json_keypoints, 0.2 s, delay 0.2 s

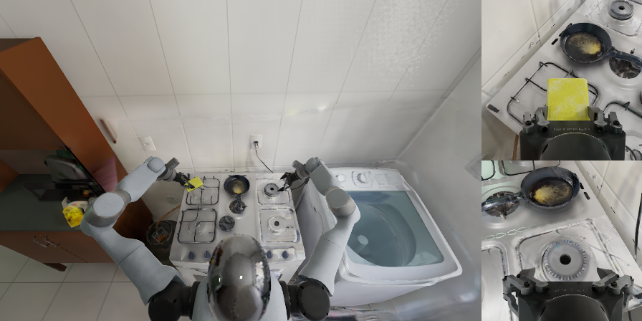R 672 -256 90, 17 55 -82, 95 -30 0, 102. L 619 293 175, 31 -43 -85, -82 -57 -1, 65. Camera -117 -5 1136, 70 0 -72, 0 -100 0
{"right": {"points": [651.5, -322.4, 187.6, 614.2, -238.2, 89.6, 730.3, -274.6, 89.6]}, "left": {"points": [582.7, 344.7, 277.0, 584.7, 268.7, 175.0, 654.2, 317.1, 175.5]}}

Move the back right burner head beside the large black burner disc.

{"right": {"points": [654.7, -324.3, 185.1, 617.7, -240.1, 86.9, 733.7, -277.0, 87.0]}, "left": {"points": [582.7, 344.8, 277.0, 586.3, 269.7, 175.0, 652.6, 316.0, 175.4]}}
